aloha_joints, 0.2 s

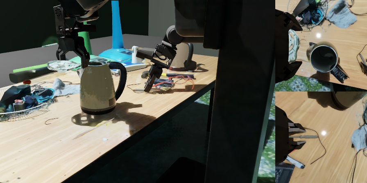R joints 18 -15 30 -117 -1 65 1, 241 -73 17, 34 24 -91, 56 -83 0, 34. L joints -10 67 -36 -129 -27 55 -79, 317 323 191, -1 0 -100, -99 -11 1, 103. Camera -443 951 436, 55 -76 -33, -81 -59 0
[-0.174, 1.172, -0.631, -2.243, -0.469, 0.960, -1.370, 0.97, 0.310, -0.269, 0.525, -2.038, -0.024, 1.138, 0.009, 0.32]

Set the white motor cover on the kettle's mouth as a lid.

[-0.257, 1.173, -0.743, -2.391, -0.606, 0.950, -1.502, 0.59, 0.310, -0.266, 0.525, -2.040, -0.014, 1.139, 0.019, 0.32]
